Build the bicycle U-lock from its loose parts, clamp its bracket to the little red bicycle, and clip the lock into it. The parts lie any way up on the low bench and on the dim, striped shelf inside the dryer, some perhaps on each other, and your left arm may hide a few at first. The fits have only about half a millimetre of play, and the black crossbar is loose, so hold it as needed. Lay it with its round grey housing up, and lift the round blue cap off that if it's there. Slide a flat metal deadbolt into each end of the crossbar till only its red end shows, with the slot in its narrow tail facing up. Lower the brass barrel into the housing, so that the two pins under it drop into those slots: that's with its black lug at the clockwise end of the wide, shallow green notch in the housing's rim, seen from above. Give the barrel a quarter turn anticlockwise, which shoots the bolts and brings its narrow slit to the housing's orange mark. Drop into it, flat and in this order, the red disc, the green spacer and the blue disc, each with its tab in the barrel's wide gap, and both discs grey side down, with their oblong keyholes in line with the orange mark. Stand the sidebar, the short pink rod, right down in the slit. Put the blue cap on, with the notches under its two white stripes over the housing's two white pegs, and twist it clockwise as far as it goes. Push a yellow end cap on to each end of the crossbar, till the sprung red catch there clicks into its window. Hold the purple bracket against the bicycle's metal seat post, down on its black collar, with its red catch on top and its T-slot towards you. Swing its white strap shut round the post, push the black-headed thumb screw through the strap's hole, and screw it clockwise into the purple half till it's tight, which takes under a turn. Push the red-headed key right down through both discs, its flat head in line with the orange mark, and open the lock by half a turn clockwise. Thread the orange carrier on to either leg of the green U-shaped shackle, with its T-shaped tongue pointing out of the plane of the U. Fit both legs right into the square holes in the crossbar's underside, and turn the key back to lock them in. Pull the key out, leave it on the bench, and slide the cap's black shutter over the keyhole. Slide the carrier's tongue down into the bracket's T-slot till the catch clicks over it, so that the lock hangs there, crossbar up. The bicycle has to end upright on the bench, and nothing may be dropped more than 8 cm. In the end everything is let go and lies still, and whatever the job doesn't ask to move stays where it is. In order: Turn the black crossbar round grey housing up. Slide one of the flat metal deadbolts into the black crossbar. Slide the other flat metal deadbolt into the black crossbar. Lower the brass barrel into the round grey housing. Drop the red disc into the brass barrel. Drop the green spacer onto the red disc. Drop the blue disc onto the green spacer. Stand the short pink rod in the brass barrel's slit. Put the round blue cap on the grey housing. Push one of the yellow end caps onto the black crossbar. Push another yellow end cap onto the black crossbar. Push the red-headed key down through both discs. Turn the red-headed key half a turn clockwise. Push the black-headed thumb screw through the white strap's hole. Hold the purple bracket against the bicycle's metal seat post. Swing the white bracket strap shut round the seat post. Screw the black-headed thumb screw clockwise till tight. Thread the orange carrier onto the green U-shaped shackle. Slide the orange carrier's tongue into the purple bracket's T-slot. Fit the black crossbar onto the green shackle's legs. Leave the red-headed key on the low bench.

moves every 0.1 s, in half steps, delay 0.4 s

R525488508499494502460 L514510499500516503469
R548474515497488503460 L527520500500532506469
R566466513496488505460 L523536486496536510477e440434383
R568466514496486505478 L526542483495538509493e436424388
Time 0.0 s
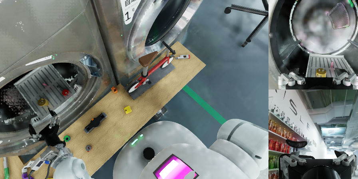C572 R708571360544456579585492448099e645664240 L393676276437530572574495567099e481693150

R569466515499486504490 L526546480491538511500
R570468514499488504500 L523542483492536509500
R568468514498488506500 L526542486492536509500
R568466514498486506500 L525538487492536509500
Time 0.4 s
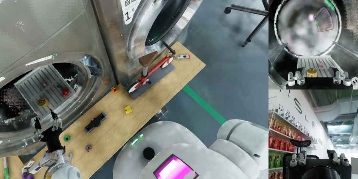C572 R716566363537460584590491456055e650657242 L399677277454524585587495549069e475686137

R566468516495482506500 L525538487491536511500
R568470517495480509500e528388519 L523534489491536511500
R534488506494476510500e518406500 L525534490488536511500
R501516498489474509500 L524530491488536511500
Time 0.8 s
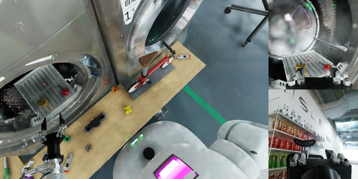C572 R728560367528463588594492467049e656644247 L406684276478524594597502522068e465674125

R475528489491478508500 L524526494488536511500
R457530489495484506500e500498457 L522526496487536512500
R442532487495486503500e498506442 L522522496487534512500
R441542488490488502500 L520518496485532511500
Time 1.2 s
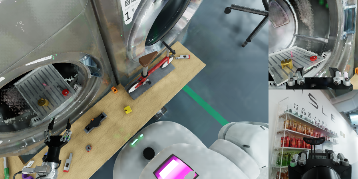C572 R734556370513469594599495485049e660626248 L413691274503530595600508495068e455666122

R440538487492486503500 L523518499482532511500
R437534487493486502500 L521518500482532511500
R438534486495486503500e493506451 L521514500482532511500
R437534487495486503500e492500448 L521514503479530511500
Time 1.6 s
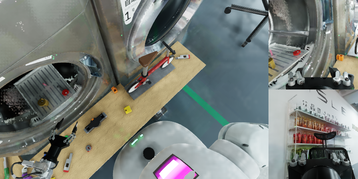C572 R724562368502473596600499498049e660625242 L421698272525540588594512468068e445661125

R441542488490488502500 L522514506478528510500
R438538488492488503500 L525512508479526508500
R438534486493488502500 L529516512479524508500
R438534486492488503500e490496457 L535524515479524506500
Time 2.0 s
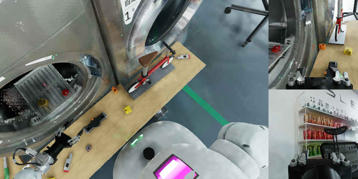C572 R711568366492477597600502508049e659628234 L429705270543555572582510444068e436658133

R437534487492488503500e490488454 L530534524489516504500
R440540487490488502500 L522542533497508503500
R440538487489488504500 L515528519e491502522
R440534487490490505500 L509506511e489490509
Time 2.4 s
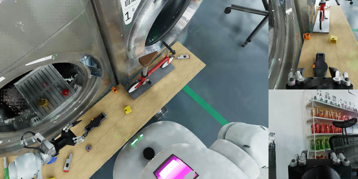C572 R698576364484482597598505517049e657630227 L436713268552569550569501428068e429659143

R437534487492490503500e487484460 L493496505
R437536487492488503500e489472455 L493498502
R440540487489488504500
R440538487489490504500
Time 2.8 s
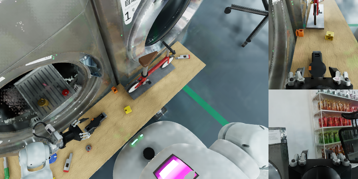C572 R686583361476488596596509525049e655629219 L441719272554571545565498424068e428662150

R437534487490490502500
R437534487492488503500e486466464 Le491488498
R437534487490488505500e488456463 Le491486498
R441542485489490504500 L494498498
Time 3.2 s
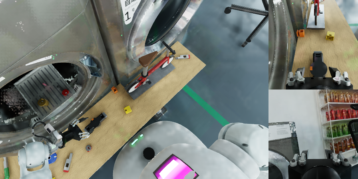C572 R673590359469494595594513532049e653626212 L440719272554571545565499424068e427661150

R438538486489490504500
R437536487490488505500e489472477
R437534487490488505500e489462477
R440540487489490504500
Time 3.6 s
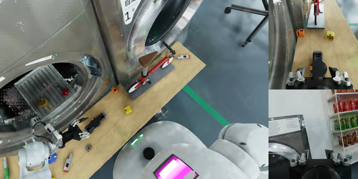C572 R660596356461499592591518538049e651622206 L440719272554572545565499424068e426659150

R438536486490488505500
R437534487490488505500
R437534487490488505500e492470485
R437534487489488504500e491466486
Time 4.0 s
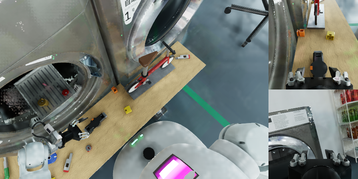C572 R647603354454504589587523544049e649617202 L440719272553572545565499424068e426659150

R438538486489490504500 Le492490501
R438534486490490505500 Le492488501
R438534486490490505500 L496498499
R437534487490490505500e495480493
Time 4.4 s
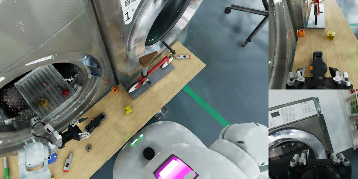C572 R636609351447507585582528549049e647615200 L440719272553572545565499424068e426659150

R435534486488490505500e495474493
R437536487488492505500
R437534487488492505500
R435534486486492507500
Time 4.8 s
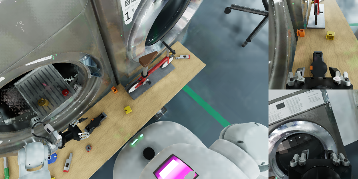C572 R621617348440512579577535553049e646613198 L440719272553572545565499424068e425658150

R438534486486492507500
R437536484486492504500e499478502
R435536486486494504500e502476504
R432534486486492507500
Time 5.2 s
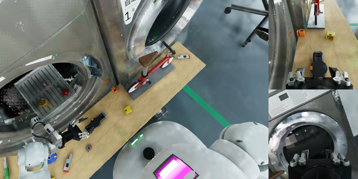C572 R610623346436516575573541554049e646610198 L440719272553572545565499424068e425657150

R432534486486492507500
R434534487486492507500
R431534485486492507500
R432534486485492505500
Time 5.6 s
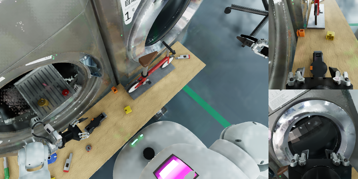C572 R597630343431521570569550553049e646607198 L440719272554572545565499424068e425657150

R432534483485492505500
R434534484486492507500
R434534484486492507500
R432534486486492507500
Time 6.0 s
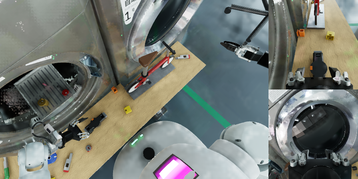C572 R584637341427524564564558550049e648606201 L440719272554572545565499424068e425657150

R438530486488492505500
R445526487489492504500 Le493492502
R457520489492494503500 Le493490502
R474512493495496503500
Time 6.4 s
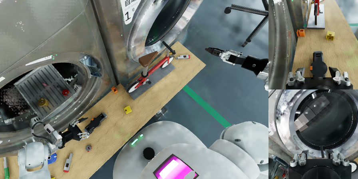C572 R571644338424527559559565547049e650605206 L440719272554572545565499424068e425657150

R480510496495498503500
R480512496e506514511
R477510493496498502500e506514511
R481508494496496502500
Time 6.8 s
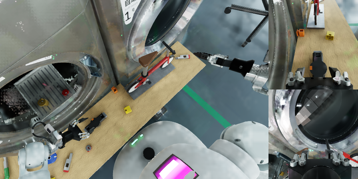C572 R562648336421529554556570545049e653605211 L440719272554572545565499424068e424656150

R483508495
R484508497496498502500
R484506497
R486506495496498502500
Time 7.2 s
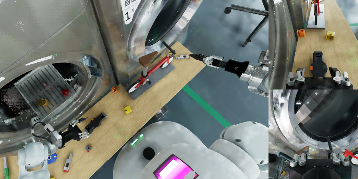C572 R558650335420529552554572543049e654606213 L440719272553572545565499424068e424656150

R490504496
R494502498
hold
hold
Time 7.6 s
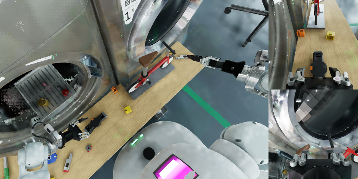C572 R556652334419530550553573542049e655606215 L440719272553572545565499424068e424656150

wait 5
L509516502
L514530502
L518534500
L516526500
L511520502
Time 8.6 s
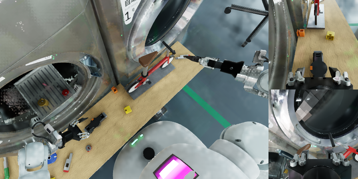C572 R555652334419530550553574542049e655606216 L440719272553572545565499424068e424656150

L510520504
L509518502
L510518504
L507518504
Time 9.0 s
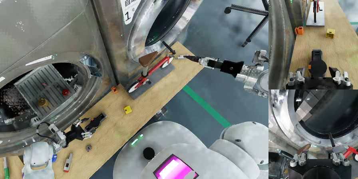C572 R555652334419530550553574542049e655606216 L442724272553572545565500424068e425658150

L507518504
L506512502
L506506502498500499470
L504504501498500499470
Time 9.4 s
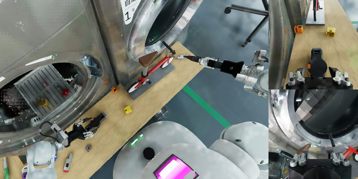C572 R555652334419530550553574542049e655606216 L443727273553572545565500424068e425659151

L503504500498500499479
L502502501498500499485
L502502501500500500485
L502502501500498500485
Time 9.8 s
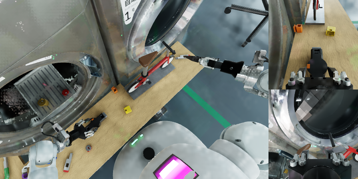C572 R555652334419530550553574542049e655606216 L444729273553572545565499424057e426660151

hold
hold
hold
hold
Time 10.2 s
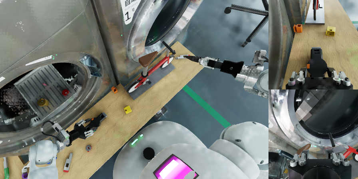C572 R555652334419530550553574542049e655606216 L444729274554572545565499424054e426660152

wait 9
R482516484495498503500 L501478498
R464532471488496505500 L501452498
R454538465486494507500 L502450504498492487490
R452536463485494508500 L499462513496482478490
R452538463483494507500e508522521 L501482511493478475490
R452536463485494508500e509526524 L506490511494478473490
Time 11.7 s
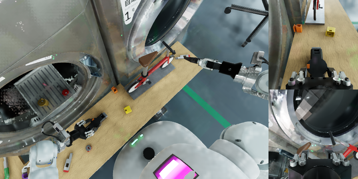C572 R554653333418530549552575541049e655606216 L445728273553572544566498425054e426660151

R451534462485494508500 L508494512493478472490
R452538463485494505500 L508496509493476472490
R452536463485494508500 L508494512494476473490
R452536463485494508500 L511496509493478472490
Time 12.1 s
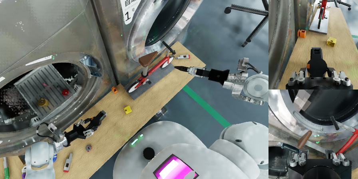C572 R543662325415531542547582533049e657608222 L446721274559565548573483434054e427660150

R452538463486494507500 L511496509494478471490
R451536462486494507500e507530543 L509494511494478471490
R452538461483494507500e506532545 L511496509493478472490e508502488
R454538462483494507500 L512494511493478472490e503498487
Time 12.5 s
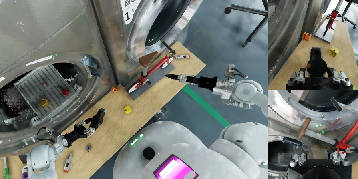C572 R534669317412531535541587526049e659611229 L447721276562556555578463449054e430663148

R455538463483494507500 L506496505491480474490
R455540463483494507500 L505492507494478473490
R455542463485494505500 L508494509494476473490
R456542462485494505500 L515496508494478471490e505494483
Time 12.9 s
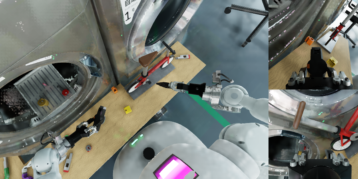C572 R525676311409531529537591519049e661615237 L449720278564547561576446462054e433666147

R456542462483492507500 L517494507494480471490e496486483
R456544462483492507500 L505496504491480476490
R458546463485494505500 L501488508493478475490
R459546459483494504500e480544562 L510492506494478471490e507494483
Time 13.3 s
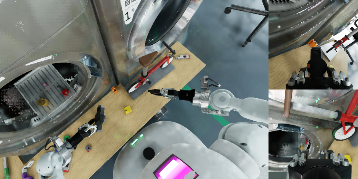C572 R516683303407529523532594510049e661621250 L450720278561539569569430479054e436668144

R459548459483494504500e478552547 L515492508494478471490e502488483
R461548460483494504500 L509496505493480475490
R461550460483494504500 L505490507493478475490
R461548460482496505500 L509492508493478472490e502490483
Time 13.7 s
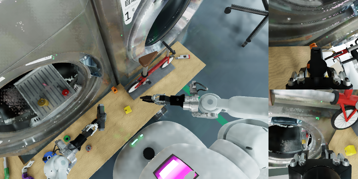C572 R505690295404525515525597500049e658629267 L452720280556530578552415495054e438667140

R462548461482496505500 L513490509495478472490e496486486
R459546464482496505500 L506494505493478475490
R458544466485496505500 L503488508493478475490
R457544465485496505500 L509490508494478473490
